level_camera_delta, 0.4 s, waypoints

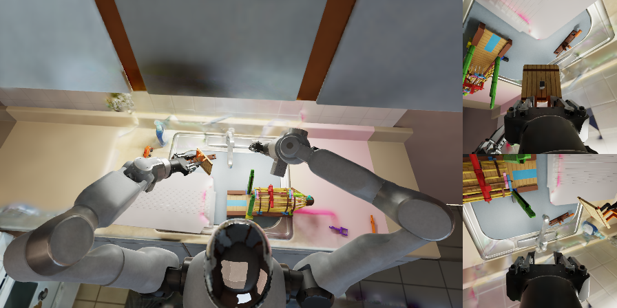R 99 907 576, -33 80 50, -91 -41 5, 38. L -123 931 543, 55 62 56, -66 -9 75, 34. Camera 1228, 1 85 52, 100 -1 0

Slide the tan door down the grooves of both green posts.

R500500500500500500501 L549490478499525495466
